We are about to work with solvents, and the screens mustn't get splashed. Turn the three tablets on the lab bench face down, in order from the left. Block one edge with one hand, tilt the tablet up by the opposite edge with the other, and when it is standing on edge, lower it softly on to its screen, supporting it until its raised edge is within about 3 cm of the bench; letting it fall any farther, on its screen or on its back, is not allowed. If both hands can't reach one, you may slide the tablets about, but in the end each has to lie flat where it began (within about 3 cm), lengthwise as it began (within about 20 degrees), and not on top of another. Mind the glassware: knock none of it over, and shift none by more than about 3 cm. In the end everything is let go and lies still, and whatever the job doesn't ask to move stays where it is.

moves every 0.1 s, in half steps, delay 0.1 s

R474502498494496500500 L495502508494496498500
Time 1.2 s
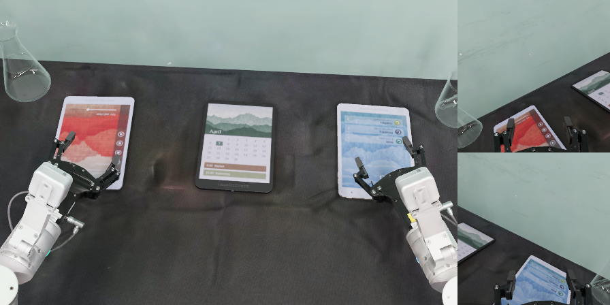C556 R559682374474508596590466527070e594660235 L447683377535508593588531465070e400661241

R448502497490492503500 L487504517488494495500
R426498497488490503500 L485498523486492493500
R420498497488490503500 L486498525486492493500
R420496495488488505500 L487498523488492495500
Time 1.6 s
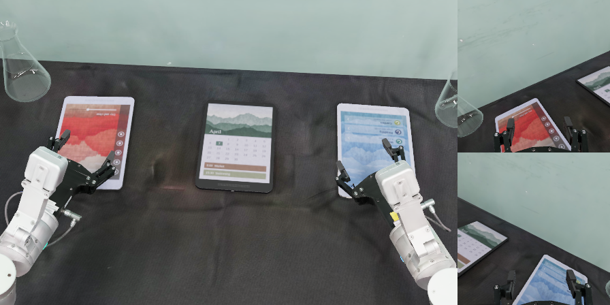C556 R550683374470515594589469533070e593660237 L444685380531516594591525466070e400661243

R422498495488488505500 L485500523486492495500
R422498497488490503500 L481504523484492493500
R420498497488490503500 L482500525486492493500
R420498497488488503500 L484502525486490495500
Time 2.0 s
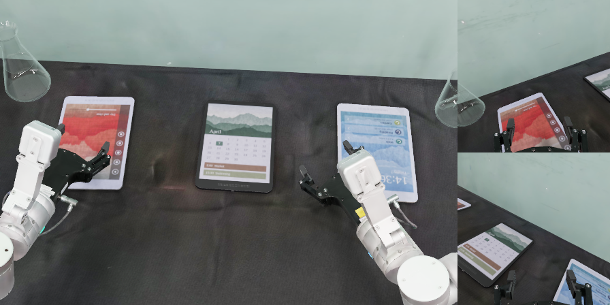C556 R535684373463523590587474542070e589661240 L441686384526525593593518469070e402661247

R420498497488488503500 L486504525486490493500
R422498497488490505500 L485504523486492493500
R422500497488490505500 L481506523486492495500
R420504495486490503500 L483506523484492493500
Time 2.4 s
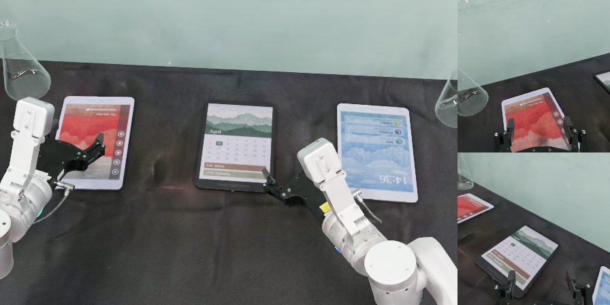C556 R520685372456531585584480550070e584662245 L437687388522534591596511473070e404660251

R424506497486490503500 L485506523484490493500
R422506497488488505500 L486506525486490493500
R424510497488488503500 L485510523486492493500
R424512497486490503500 L483512521486492495500
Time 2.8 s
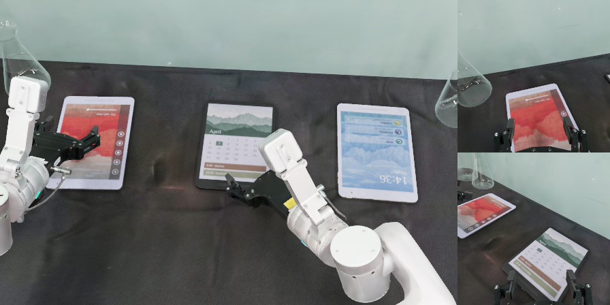C556 R506688371450538578580487558070e578663250 L434690392518544588598503479070e407659257

R424510497486490503500 L485510521486490495500
R422512497486490503500 L487512523484490493500
R426514497488490503500 L487512523484492493500
R426516497488490503500 L485510523486492493500
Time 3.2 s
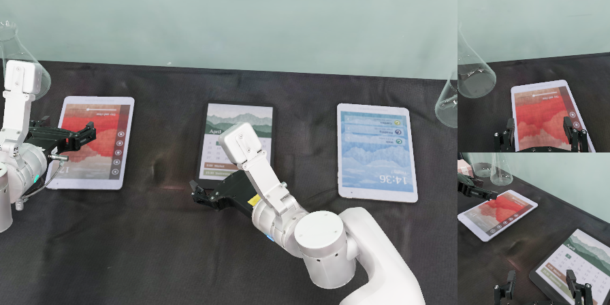C556 R491691370444544570576494564070e571662257 L431693396514554583599498485070e410657263

R424518497486490503500 L487512521486490493500
R424516497486490503500 L487512521484490493500
R426514497488490503500 L489512521484492493500
R434514496488490503500 L489508519488492495500
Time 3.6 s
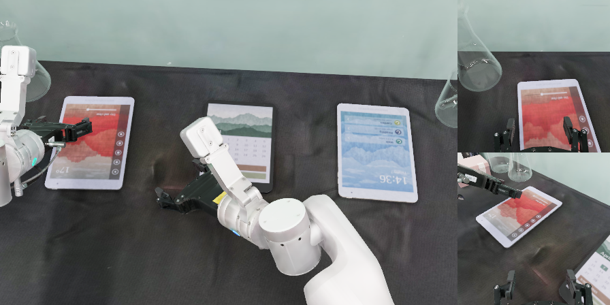C556 R477695369439549562572502569070e562661262 L428697399511562577599492492070e413653270

R444512496490492503500 L491508515490494495500
R456508499492494501500 L493508512490496495500
R468504498494496500500e489482523 L497504510494496496500
R474502500496496500500e495482522 L501502508496498498500
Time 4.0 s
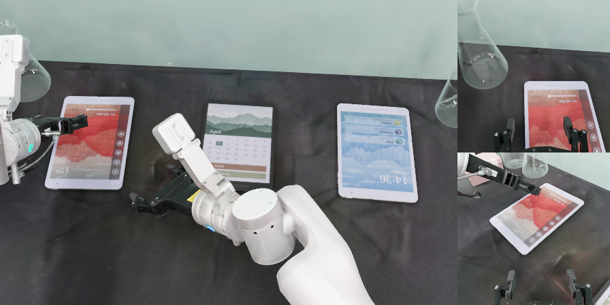C556 R467698368435552555568508572070e556658267 L426698402510567573599488497070e416649275

R480504501498496498500 L500506506494498498500
R482506501 L496504504494498498500
R480504497496496502500 L500502504
R482504497 L500504504498498498500
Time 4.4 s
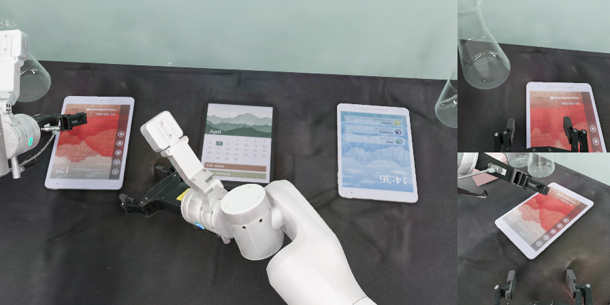C556 R463699368434554553567510574070e554656270 L425699403510570571599487499070e417647278

R484502501 L500506504496498498500
R482502499498498500500e495486516 L500502506
R486502499e501484518 L500500504498498498500
R498500504
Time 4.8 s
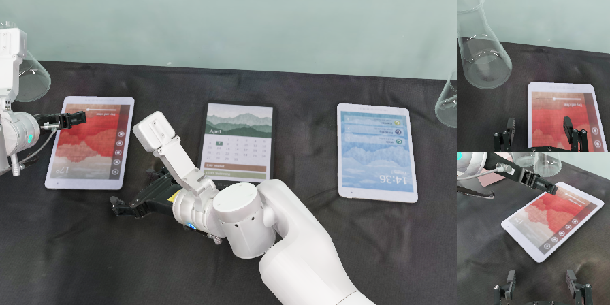C556 R460699367433554551566512574070e552654271 L424700404510571570599486500070e418646280

R504502504
R504502502
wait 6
R498508504 L508514503
R496514506 L514528507500502500500
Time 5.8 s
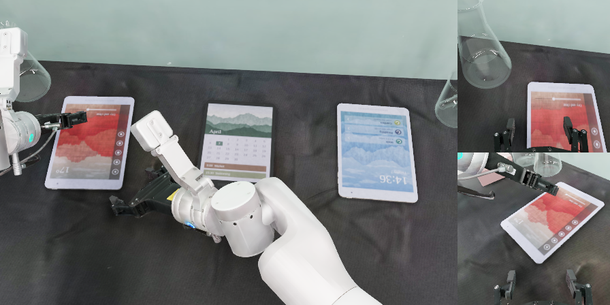C556 R460700368433554551566511574070e552653273 L425700404510571570599486501070e419645280

R491520509 L522532507
R487522509 L520528505
R490518505 L534516496
R492510501e495488512 L541506489
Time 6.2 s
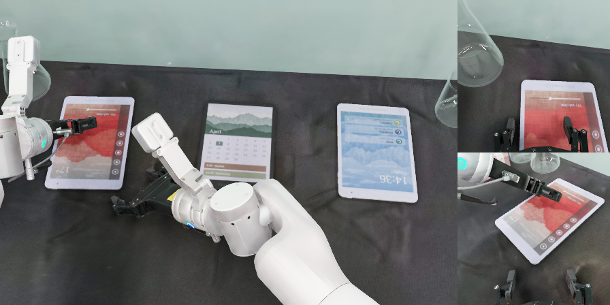C556 R460704370433554551566511574070e550652274 L429706405510571569599486501070e422645281

R492506499e499488512 L545500481498502500500
R498506502 L540498475496502500500
R500508502 L524498462484508501500
R496508500 L509498451474514500500
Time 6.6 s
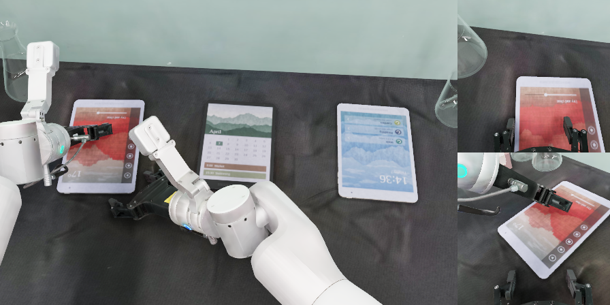C556 R459705370433554551566511574070e549651275 L436706401510574566599487500070e423648279

R492506499 L495496450470518502500
R492508497 L493496450470518504500
R494508496 L493498450468518506500
R496508496e501492508 L491498451468518508500
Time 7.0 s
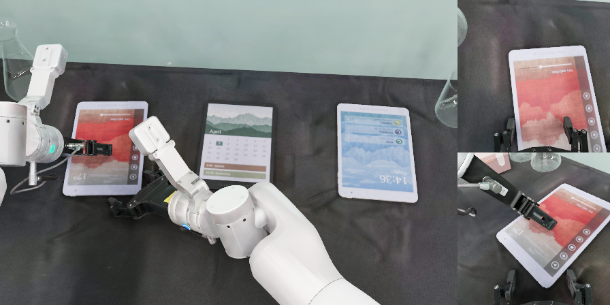C556 R458706371433554551566511574070e549650275 L437707389517587546599486490070e419644281

R498508494e505490510 L489498453470518508500
R504508498 L489498459472516508500
R506508498 L480502469479512511500
R504508498 L480500477485510511500
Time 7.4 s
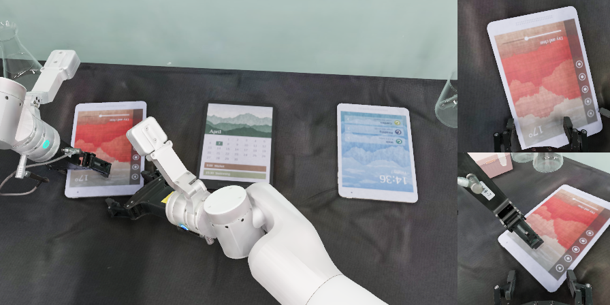C556 R457705370433554551565511575070e549649277 L438707380519595526597485482070e416632287

R502506498 L486500477486508507500
R502506498 L485500481487506509500
R502506498 L485502483489506509500
R502506498 L491500487490506507500
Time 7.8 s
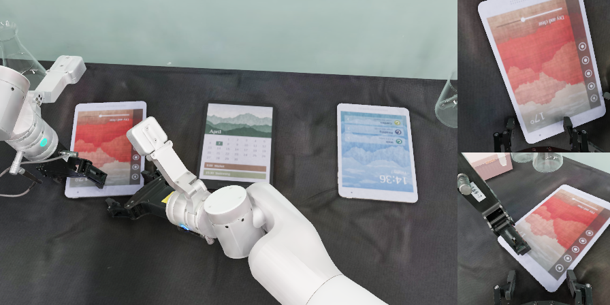C556 R457705370433554551566511575070e549649277 L436707375517597515597487478070e417624291

R502506498 L493500490494504504500
R502506498e507492508 L494502494496502504500
R502506498e507490510 L496508494
R504506498 L498510496
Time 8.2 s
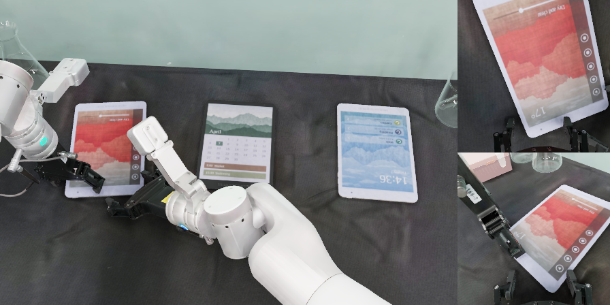C556 R457705370433553551566512574071e549648277 L436707374515598511596488476070e420621292

R504506498 L500510498
R504506498 L500510498
R504506498 L500506500e508496503
R504506498 L500506498e508496503
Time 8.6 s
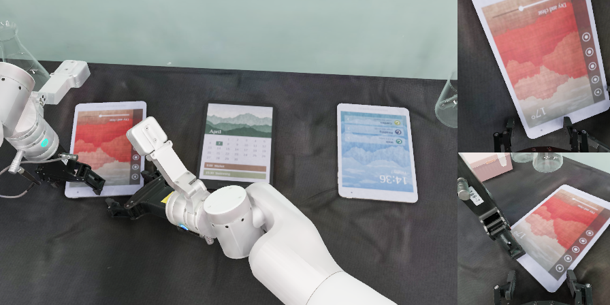C556 R457705370433553551566512575071e550648278 L436708374515598510596488477070e420621293

R504506498 L498506498
R504506498 L498506498
R504506498 L498506498
R504506498 L498506498
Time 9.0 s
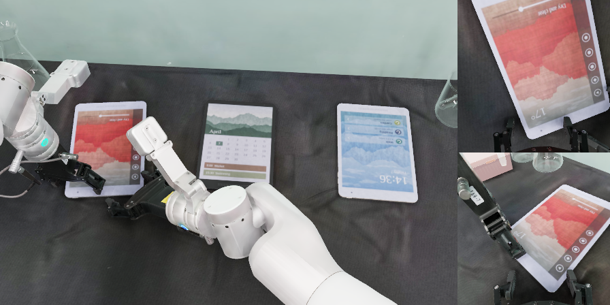C556 R457705370433553551566512575071e550648278 L436708374515598510596488477070e421620293

R504506498 L498506498
R504506498 L498506498
R504506498 L498506498
R502506498 L498506498
R502506498 L498506498
R504506498 L498506498
R502502496498492498500 L502502500500494500500
R502498494498484498500 L504498502500486500500
R502500498500488498500 L510498499498490498500
L504502500
